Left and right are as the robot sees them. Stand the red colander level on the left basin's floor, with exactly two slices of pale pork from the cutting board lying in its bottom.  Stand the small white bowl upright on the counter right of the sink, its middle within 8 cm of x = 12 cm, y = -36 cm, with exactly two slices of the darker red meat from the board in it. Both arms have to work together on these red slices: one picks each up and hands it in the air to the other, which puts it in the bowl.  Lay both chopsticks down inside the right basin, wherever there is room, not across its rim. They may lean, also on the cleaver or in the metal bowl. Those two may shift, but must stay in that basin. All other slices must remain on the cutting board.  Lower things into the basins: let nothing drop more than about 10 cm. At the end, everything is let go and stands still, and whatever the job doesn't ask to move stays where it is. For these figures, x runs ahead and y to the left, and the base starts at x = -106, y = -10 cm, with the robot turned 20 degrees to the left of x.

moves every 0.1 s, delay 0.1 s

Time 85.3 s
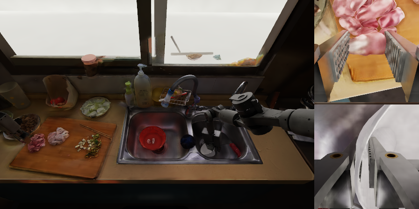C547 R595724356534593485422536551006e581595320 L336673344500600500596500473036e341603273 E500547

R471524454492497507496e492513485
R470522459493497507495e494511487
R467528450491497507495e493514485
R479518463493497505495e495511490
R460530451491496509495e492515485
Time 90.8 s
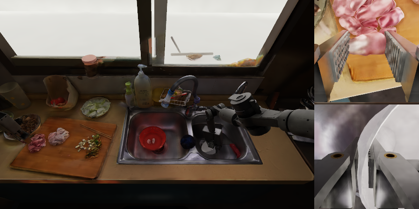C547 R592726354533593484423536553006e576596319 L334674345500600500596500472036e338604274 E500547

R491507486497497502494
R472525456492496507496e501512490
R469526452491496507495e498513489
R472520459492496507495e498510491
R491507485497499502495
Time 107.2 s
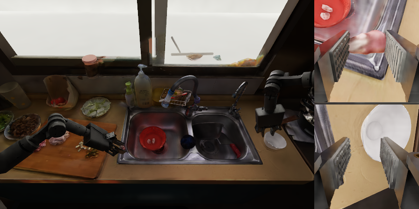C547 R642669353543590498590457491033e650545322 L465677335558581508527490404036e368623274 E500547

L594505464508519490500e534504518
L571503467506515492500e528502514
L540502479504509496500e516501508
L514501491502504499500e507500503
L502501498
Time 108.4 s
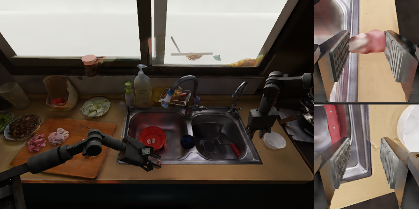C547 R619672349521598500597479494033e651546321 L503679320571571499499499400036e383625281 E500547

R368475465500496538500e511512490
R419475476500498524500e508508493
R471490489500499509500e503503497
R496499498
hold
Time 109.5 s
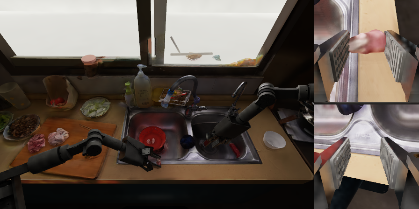C547 R557669336464593501593536501033e651560318 L503679320571571499499499400036e383625281 E500547

R376513459499500529500e463580487
R395501462497502525500e465569482
R435496475497502516500e477543485
R475497489499501506500e491517493
R496501497
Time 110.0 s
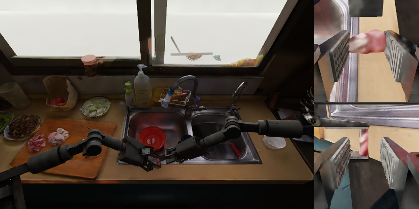C547 R507673320430571500571570500033e635592313 L503679320571571499499499400036e383625281 E500547

hold
hold
hold
R497504500
R494508500
R492510499
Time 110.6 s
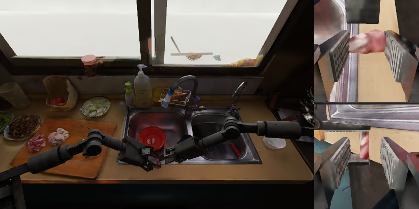C547 R506674321430571500571570500033e634594313 L503679320571571499499499400036e383625281 E500547

R492510499
R491509499
R491508500
R491508499
R491509499
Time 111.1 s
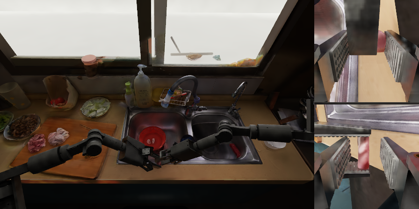C547 R502679321430571501571570500033e630598312 L503679320571571499499499400036e383625282 E500547

R493507499500500501494
R495504500500500501494 Le497497505
R498502500500500500489 Le497497505
R499501500500500500489
R499500499500500500489
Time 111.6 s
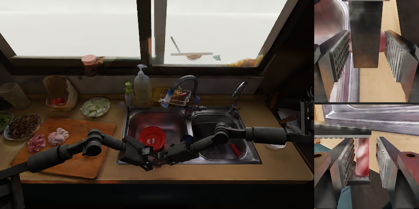C547 R499682321429571501571571500021e627600311 L503679320570571500500500400036e382624282 E500547

R500500500500500500491
R500500500500500500493
R500500500500500500494
L500500500500500500519
L500500500500500500519
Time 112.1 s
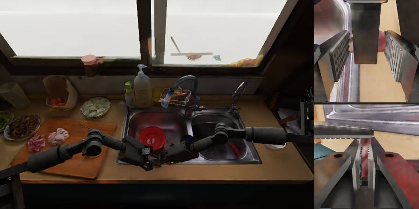C547 R499681321429570501570571500004e627600311 L503679320571571500500500400037e382624283 E500547

L500500500500500500516
R500500499500500500504 L500500500500500500505
R502498499 L498498500
R504496500 L496496500
R507494501 L493494501
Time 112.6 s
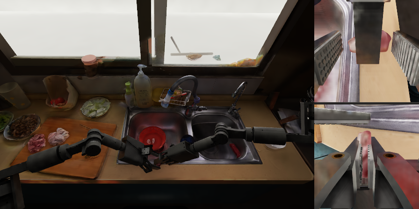C547 R499681320429570500570571500004e627600311 L502678320570571500499500400053e381624283 E500547

R509492501 L491492500
R510491500 L491491500
R510491500 L491490501
R510491501 L490491501
R510491501 L490491501
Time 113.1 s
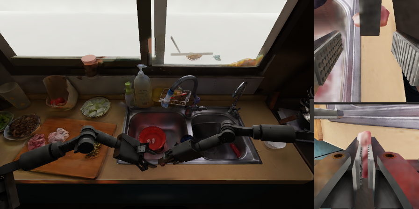C547 R504677320429570500570571500004e632596312 L498673320571571500499500400053e377623283 E500547

R510491501 L491491501
R509491500 L491491500
R505495501 L494495500
hold
hold
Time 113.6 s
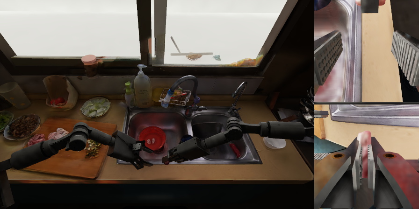C547 R508673320429570500570571499004e637592312 L494669321571571500499500400053e373621284 E500547

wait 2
R511503504500500498500e505495501
R539508516499502492500e518484501
R573511529499504486500e533469499
R599508535499506482500e543456496
R615501536499507480500e547447492
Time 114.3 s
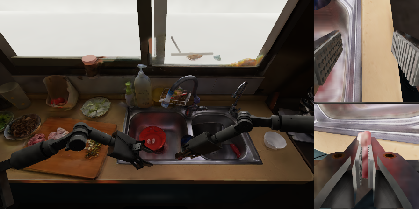C547 R530676328441580501580559495004e646583311 L494669321571571500499500400053e373621284 E500547

R615491530499507481500e544444488
R606485523498507482500e537446486
R583482515498506486500e526456487
R550486509499504492500e515472491
R519495503500501497500e506489496
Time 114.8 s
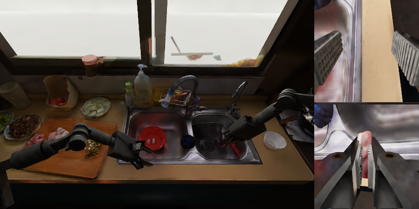C547 R582670340468595503593532483004e665558306 L494669321571571500499500400053e373621284 E500547

R503499501
R500500500
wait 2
R521505508500502496500e503498497
R575513525501505486500e509494490
R632514534500509476500e515488483
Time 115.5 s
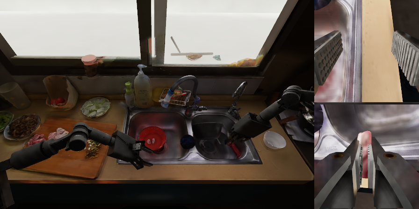C547 R592671344474597504595526482004e667555304 L494669321571571500499500400053e373621284 E500547

R661505525497513473500e517484480
R651492511496513476500e515483482
R600489501496509484500e509489489
R539494499498504494500e503496496
R505499499
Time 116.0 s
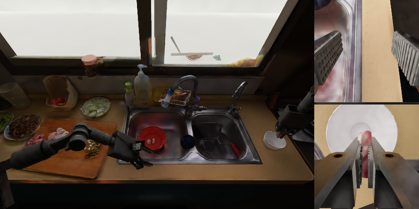C547 R659670351514599500593487465004e673548296 L494669321571571499499500400053e373621284 E500547

hold
hold
hold
L494503508499497502500e499500500
L474510529498491506500e495499500
L446516555497483510500e489496501
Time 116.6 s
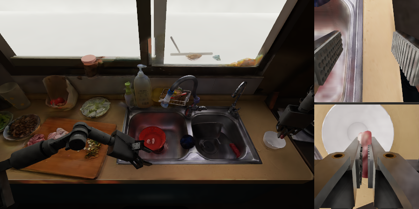C547 R659670351514599500593487465004e674548296 L491671323569573501503499400053e372621284 E500547

L417520574495474514500e484494502
L390520581493467516500e481492502
L367515578491462517500e479491502
L350509565488457516500e479490503
L343502545487454514500e478489502
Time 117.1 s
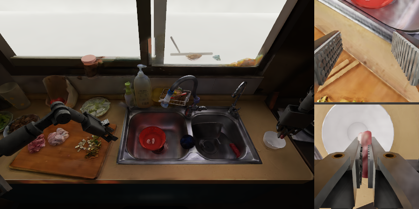C547 R659670351514599500593487465004e674548296 L434681361537591520559494420053e364618284 E500547

L344495521486453512500e478489501
L356491500486454509500e479489500
L374488482487456506500e481490499
L398488472488461504500e484491499
L424489469490468502500e487492500
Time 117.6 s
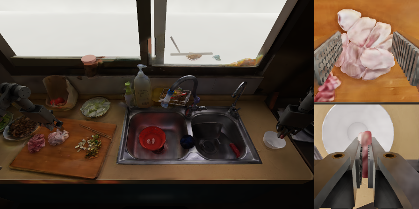C547 R659670351514599500593487465004e674548296 L357678363503600509600498495053e353612285 E500547

L449492472492477501500e490494500
L472495484495487500500e494496501
L490498495498495500500e498499501
hold
hold
